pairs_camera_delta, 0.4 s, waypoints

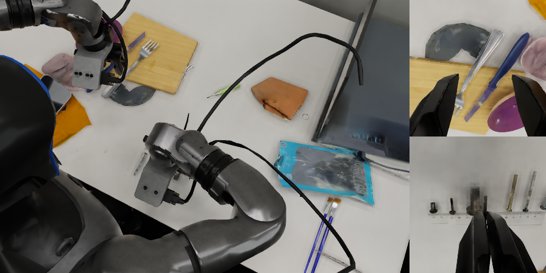R -63 62 738, -1 33 94, -91 -38 13, 3. L -202 -138 763, -3 34 94, -98 -18 4, 49. Camera 756, 0 -35 -94

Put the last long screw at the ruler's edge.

R: position x=-10 y=+1 z=+3 rotation rx=-0.4 ry=-0.5 rz=+0.2 grip=-3 | L: position x=+0 y=-7 z=-1 rotation rx=+0.0 ry=+0.6 rz=-1.3 grip=+1
